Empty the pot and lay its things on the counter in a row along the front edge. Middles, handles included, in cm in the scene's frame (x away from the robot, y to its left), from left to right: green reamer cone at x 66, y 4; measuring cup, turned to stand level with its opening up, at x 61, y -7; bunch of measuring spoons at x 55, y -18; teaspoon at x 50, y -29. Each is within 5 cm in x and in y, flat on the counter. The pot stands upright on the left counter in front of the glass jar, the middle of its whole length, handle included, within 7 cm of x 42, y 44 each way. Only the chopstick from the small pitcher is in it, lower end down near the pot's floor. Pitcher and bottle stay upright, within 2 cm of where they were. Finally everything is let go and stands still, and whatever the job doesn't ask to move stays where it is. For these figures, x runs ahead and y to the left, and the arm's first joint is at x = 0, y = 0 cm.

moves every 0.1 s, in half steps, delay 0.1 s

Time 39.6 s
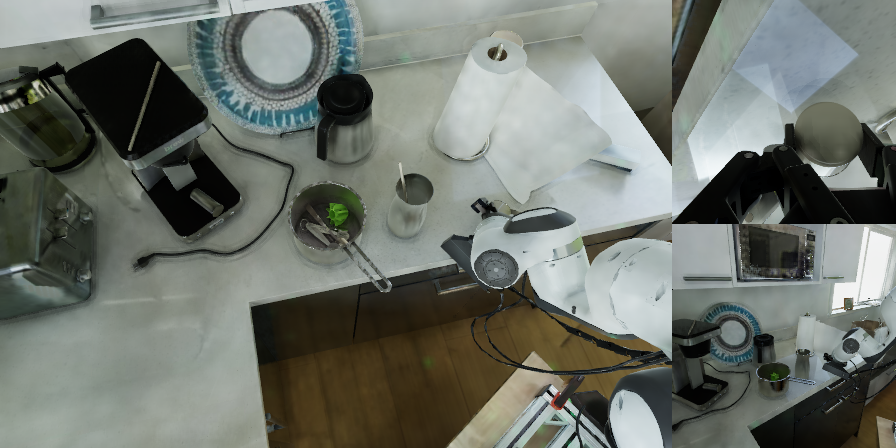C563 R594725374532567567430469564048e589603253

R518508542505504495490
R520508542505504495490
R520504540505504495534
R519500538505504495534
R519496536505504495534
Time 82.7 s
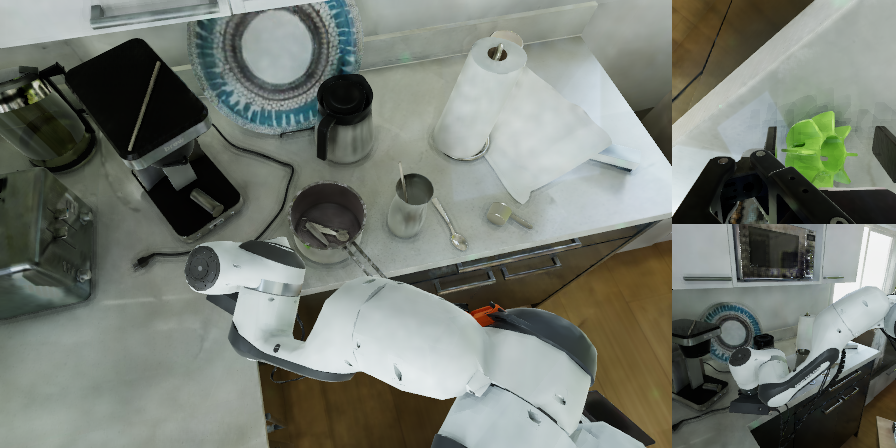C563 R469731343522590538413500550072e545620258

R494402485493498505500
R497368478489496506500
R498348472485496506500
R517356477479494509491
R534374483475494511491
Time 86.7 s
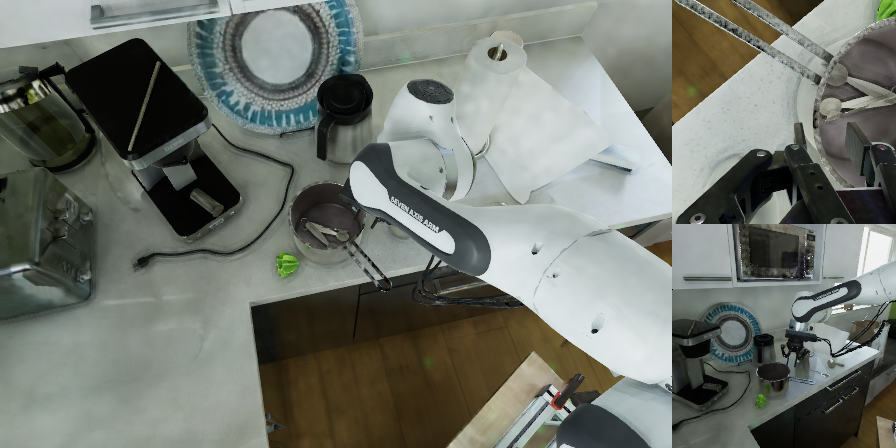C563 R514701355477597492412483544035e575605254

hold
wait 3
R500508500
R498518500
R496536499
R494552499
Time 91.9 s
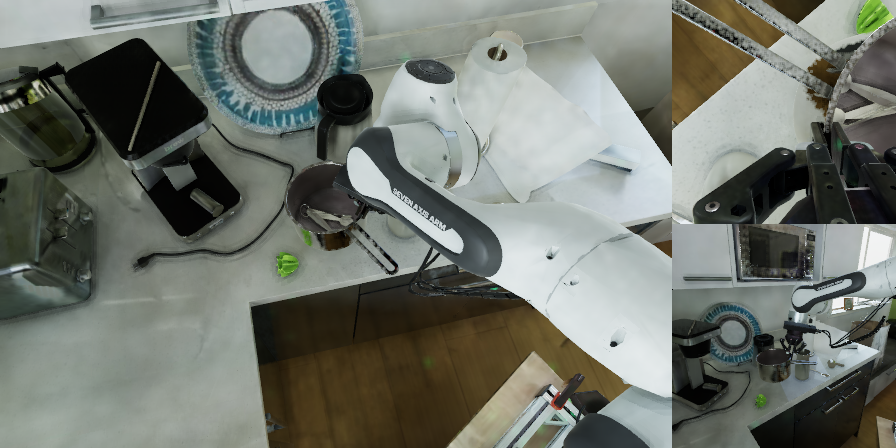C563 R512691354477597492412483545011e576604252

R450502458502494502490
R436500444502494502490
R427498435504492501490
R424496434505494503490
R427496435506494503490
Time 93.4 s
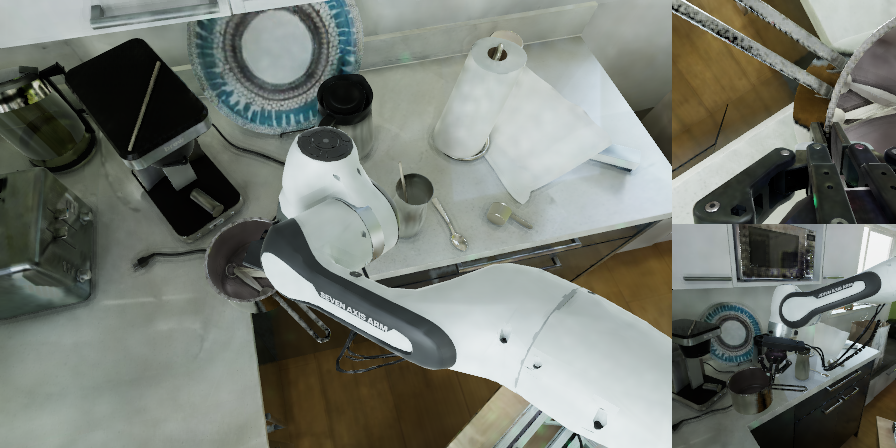C563 R476691322477597490407481532011e573602244

R442504431505496505490
R444504429505496505490
R445506427505496505490
R447506424507496505490
R449508424507494505490
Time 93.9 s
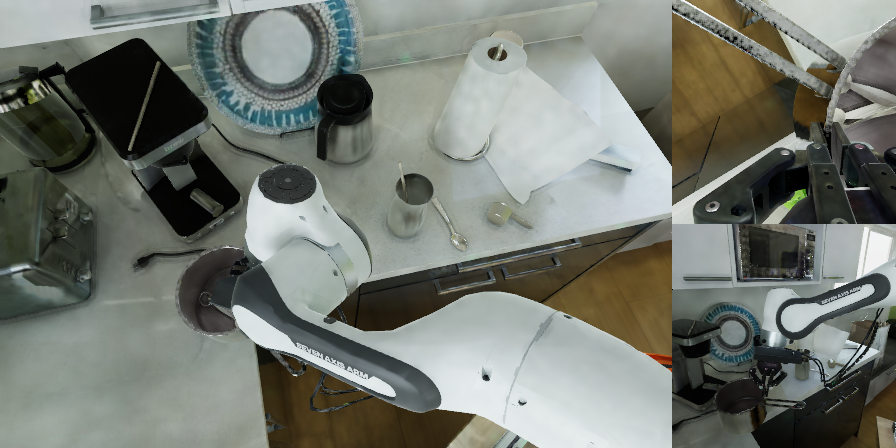C563 R465693308476597489406480528011e571602242

R453510422507494505490
R457510421505496505490
R461512421505496503490
R463512420505496503490
R465512420505496505490
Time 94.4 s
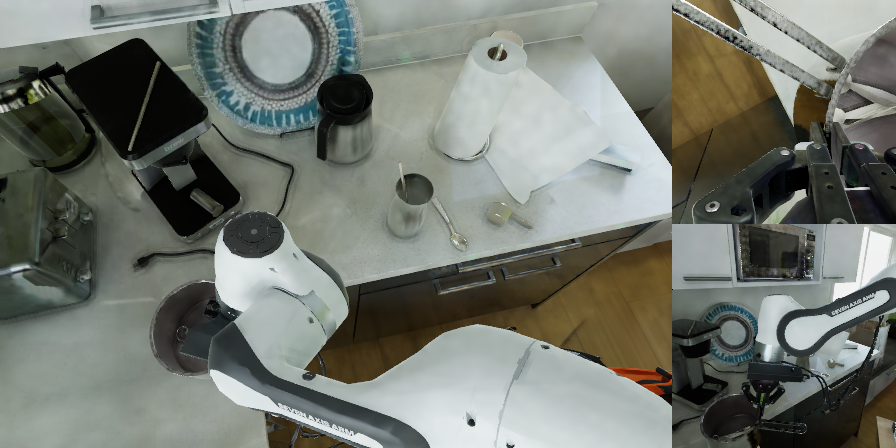C563 R456696292476597489405480524011e570602239

R466512418505496505490
R468514418505496505490
R468514418505496505490
R469516420505498505490
R469518421505498505490
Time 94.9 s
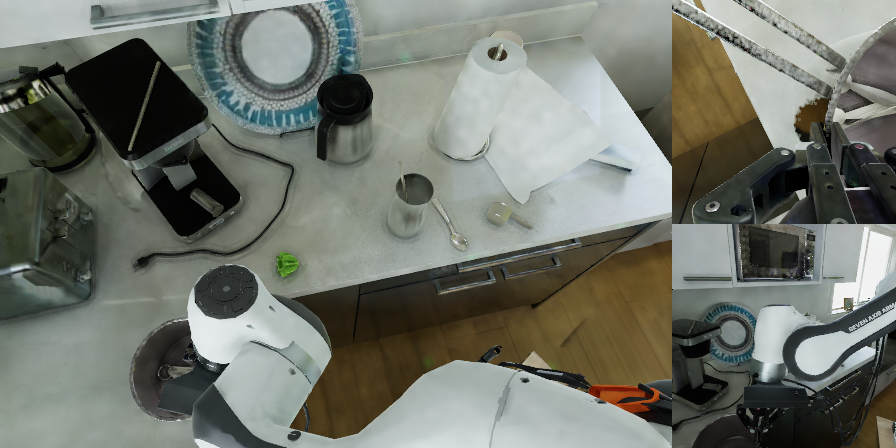C563 R450699276477596488404479520011e569602236

R477512447505498505490
R480522458505498503490
R484528470505500503490
R482534474505500505490
R483530480503500506490
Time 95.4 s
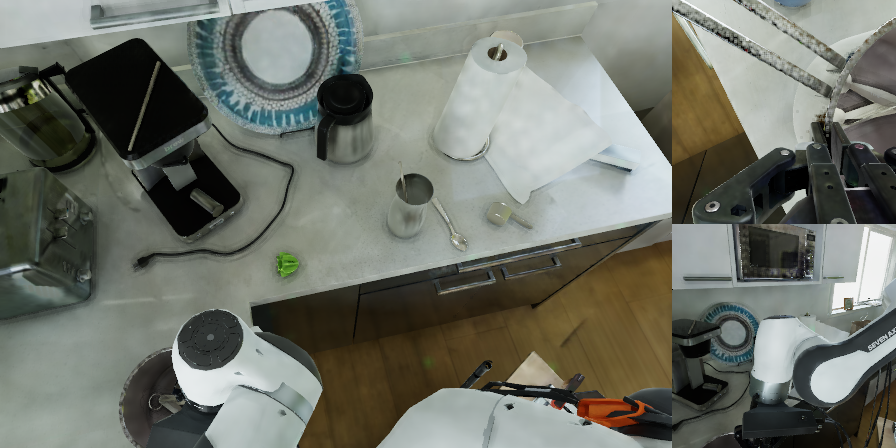C563 R447703265477597488404479518011e568602235

R484530484
R484526490
R485524492
R485520494
R485518494
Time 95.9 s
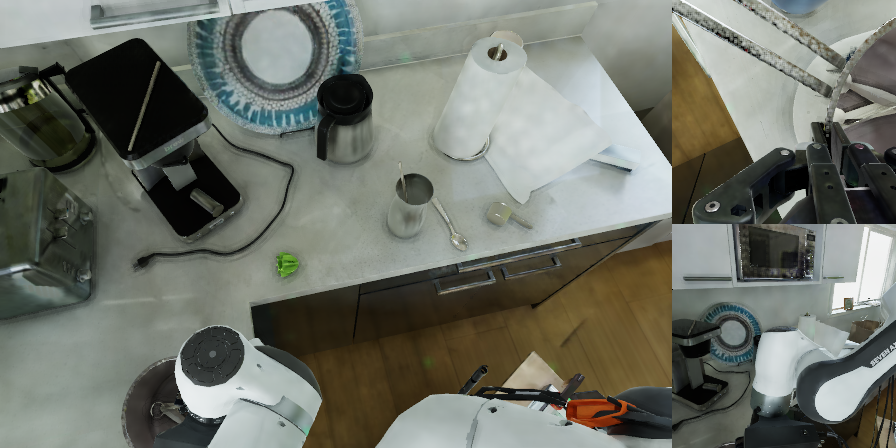C563 R446708262477597489404479518011e567602235

R485518494
R485516494
R485516494
R485516494
R485510496503502504519
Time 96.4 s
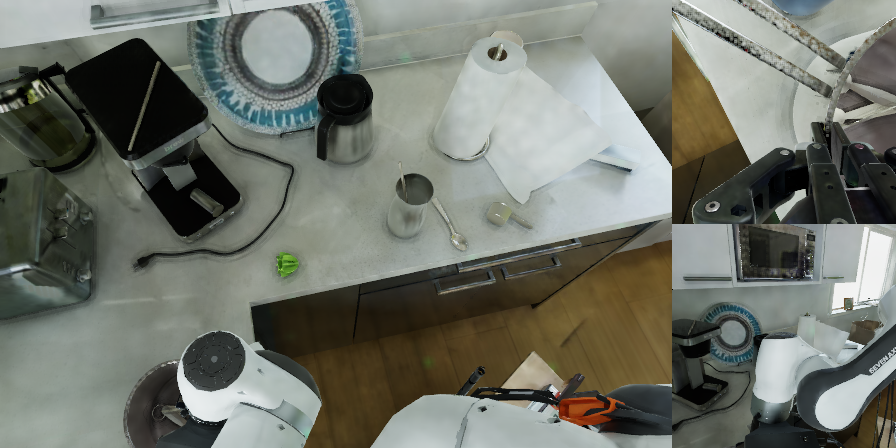C563 R446711261477597488404479518011e566603236

R488508498503502504519
R490508497503500504518
R493510495502500502510
R499516494
R501520494
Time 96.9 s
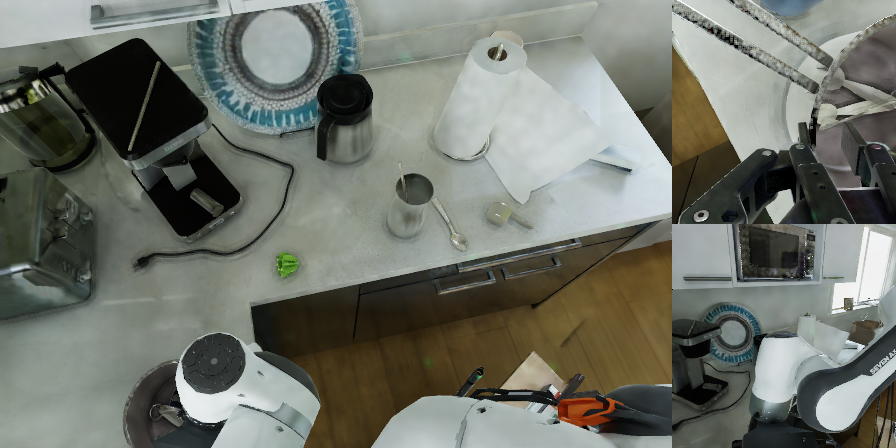C563 R444710262474596490404476518030e566603236

R501520496
R504520497
R502516500
R502510502
R500504502
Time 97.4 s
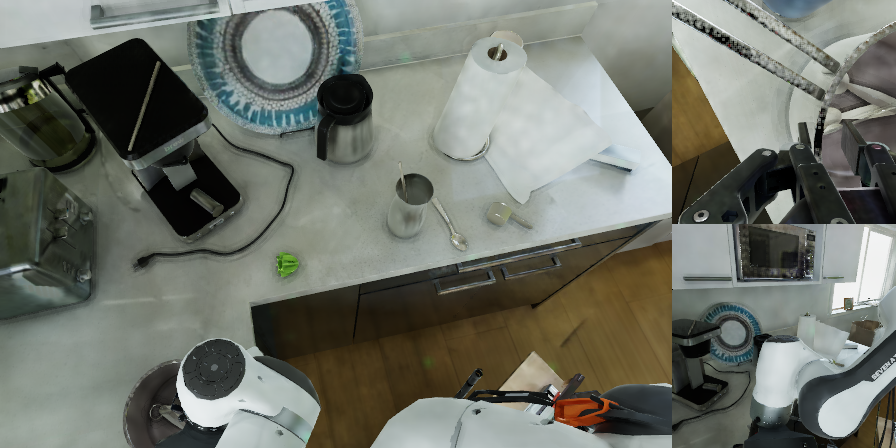C563 R444712261475596490404477518030e565603236

hold
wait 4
R502486502
R506474503
R513446506
R521420509
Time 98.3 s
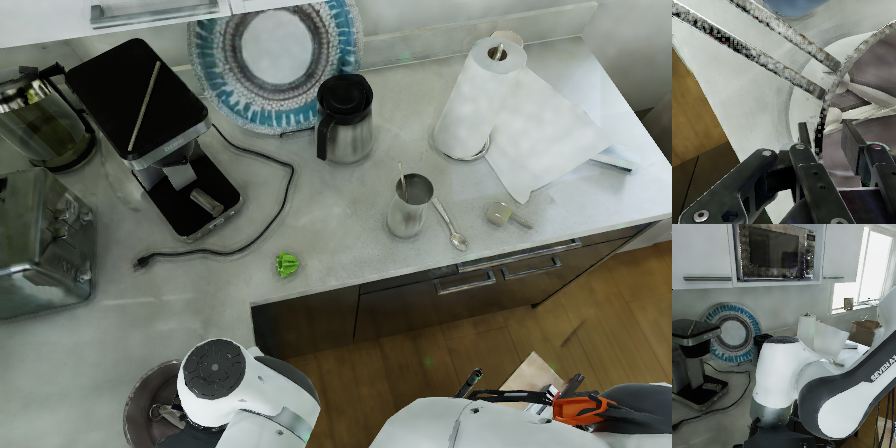C563 R444711261474596490404476518030e566603235

R519416507504486499507
R515424506506474499507
R505448503510460499505
R496470503512452498500
R490486503514446498500
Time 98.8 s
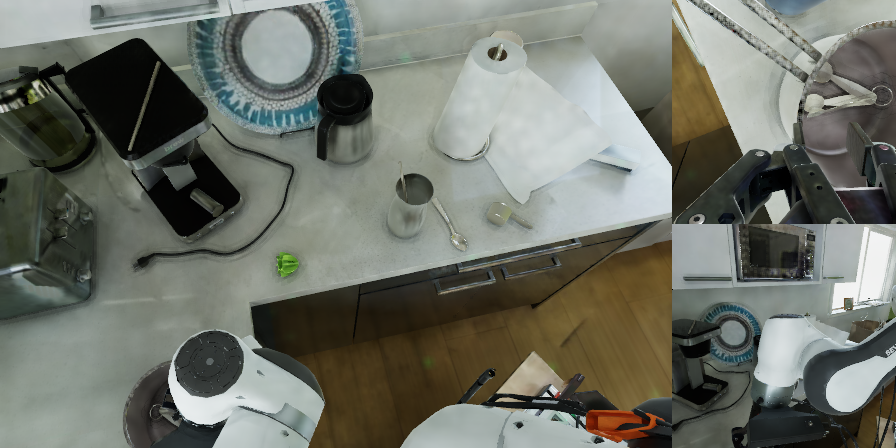C563 R445700263474596492404474507037e570601233

R484494500514444498500
R480500499512442498500
R473504498512442498500
R471506498512442498508
R471506498514442498508
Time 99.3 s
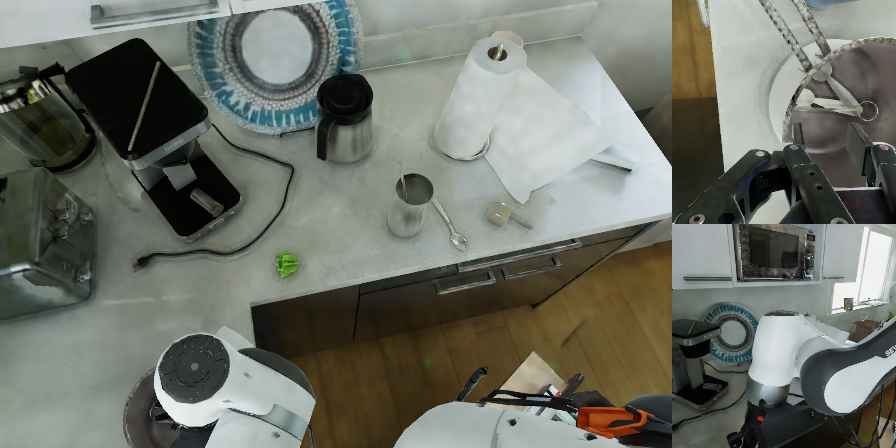C563 R442698263475597494407474475038e569602234

R469504498514442500505
R469504498514442500500
R469504498514442500500
R467504498514442500500
R465504499514442500500
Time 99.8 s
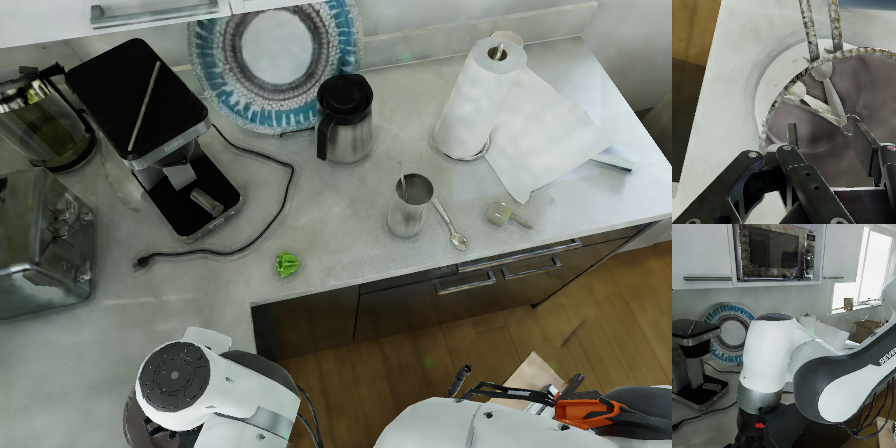C563 R439700264476597496420478444044e565603235

R464504499514442502500
R464504499514442502507
R464504501514442502507
R464504501514442502505
R464504501512446502500
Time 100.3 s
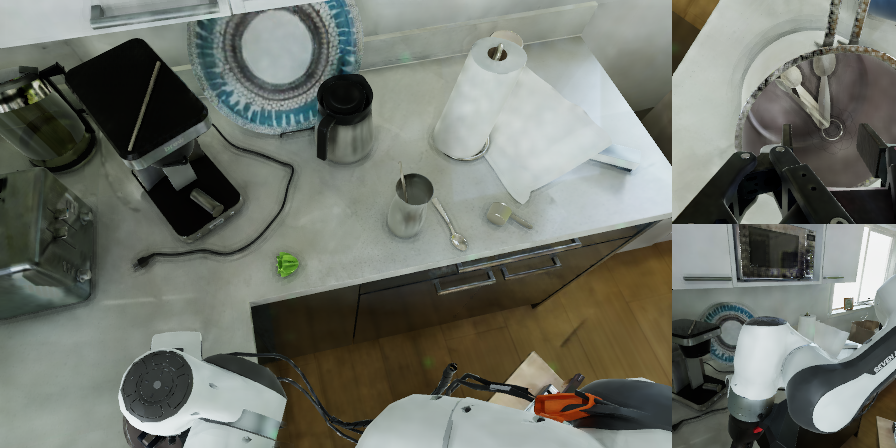C563 R434700264477597499442485420052e562604237

R470504500508458503500
R472504500508460503500
R472502502510458503500
R474502502510460501500
R474500502508462501500
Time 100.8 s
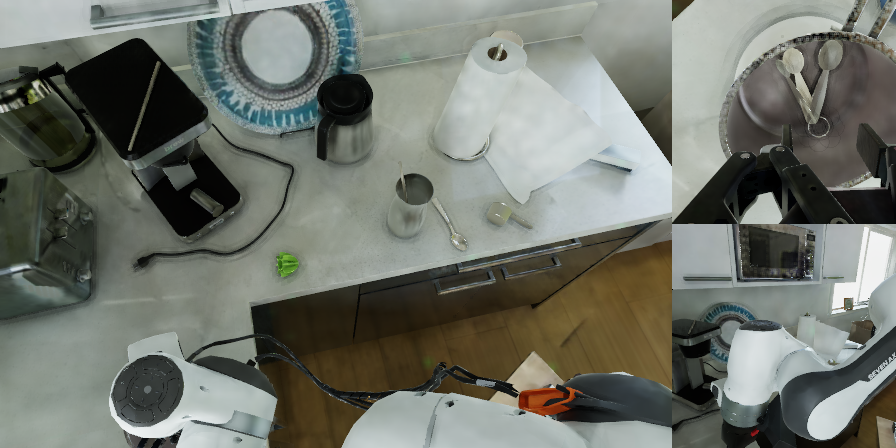C563 R431701264476597500463491408052e559606238

R474502502508464501500
R478500501504472501500
R482500500502480502500
R486498502500488502500
R490498501500490502500
